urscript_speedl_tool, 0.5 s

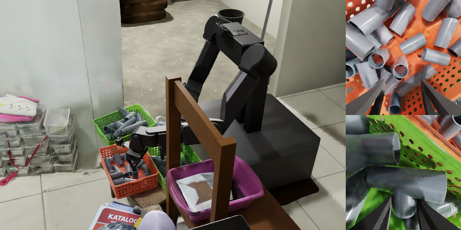R -37 1233 1403, -35 84 -42, -87 -12 48, 36. L -171 1178 1334, -15 99 6, 34 0 94, 54. Camera 1279, 0 56 83, 100 0 0

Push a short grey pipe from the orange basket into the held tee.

speedl(in_tool([0.015, 0.090, -0.214, 0.56, 0.20, 0.51]), a=5) # right
rq_move(254) # right
speedl(in_tool([-0.004, -0.014, 0.087, 0.00, 0.01, 0.00]), a=5) # left
rq_move(139) # left
